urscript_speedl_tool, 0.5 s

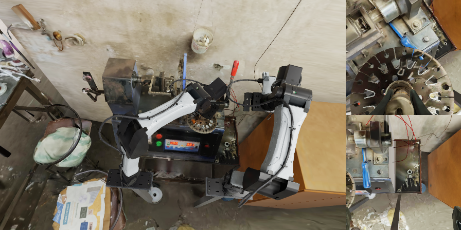R 343 632 396, 4 89 45, 100 0 -8, 98. L 160 733 427, 26 90 34, 80 0 -60, 16. Camera 1266, 2 88 48, 100 -2 0

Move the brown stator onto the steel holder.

speedl(in_tool([0.000, 0.000, 0.000, 0.00, 0.00, 0.00]), a=5) # right
rq_move(0) # right
speedl(in_tool([0.104, -0.036, 0.019, -0.06, 0.40, -0.20]), a=5) # left
rq_move(255) # left
